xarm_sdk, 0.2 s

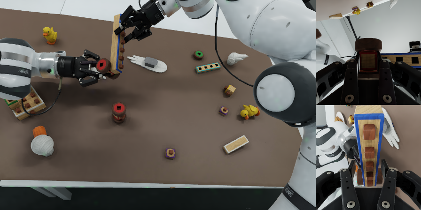R 609 47 200, -30 74 -60, 22 -56 -80, 51. L 503 87 133, -2 -100 7, 95 0 30, 32. Camera 8 11 714, 52 -15 -84, -2 -99 16
right.set_servo_cartesian([609.5, 47.4, 200.4, -127.1, 0.2, 21.6])
right.set_gripper_position(495)
left.set_servo_cartesian([503.2, 86.9, 133.4, 77.2, 71.8, -13.6])
left.set_gripper_position(309)

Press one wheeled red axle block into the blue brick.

right.set_servo_cartesian([611.6, 50.8, 199.0, -127.0, -0.4, 21.6])
right.set_gripper_position(460)
left.set_gripper_position(0)
